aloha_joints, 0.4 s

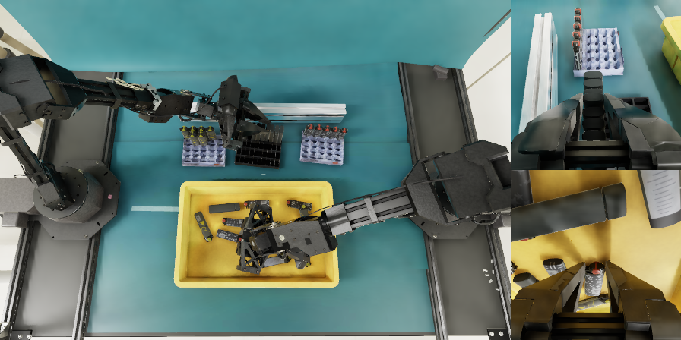R joints 14 30 3 -12 38 -146, -102 46 15, 7 34 -94, -98 20 0, 19. L joints 34 19 32 -117 41 144, 172 -10 92, -10 -91 -39, -99 12 -2, 20. Camera -158 24 806, 29 -1 -96, 0 -100 1
[0.587, 0.334, 0.556, -2.041, 0.720, 2.518, 0.29, 0.250, 0.531, 0.058, -0.216, 0.670, -2.542, 0.27]

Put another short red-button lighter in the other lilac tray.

[0.587, 0.334, 0.556, -2.041, 0.720, 2.518, 0.06, 0.261, 0.496, 0.028, -0.245, 0.769, -2.504, 0.06]
